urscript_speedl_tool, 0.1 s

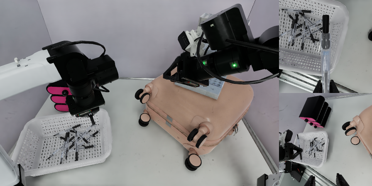R 95 273 390, -61 61 50, 79 51 33, 27. L -161 424 380, -7 97 25, 89 -5 45, 8. Camera 685, 1 65 76, 100 -2 0

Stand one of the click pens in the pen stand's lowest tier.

speedl(in_tool([-0.002, -0.043, 0.035, 0.00, -0.04, 0.01]), a=5) # right
rq_move(181) # right
speedl(in_tool([-0.006, 0.160, -0.077, -0.78, -0.13, 1.22]), a=5) # left
rq_move(255) # left
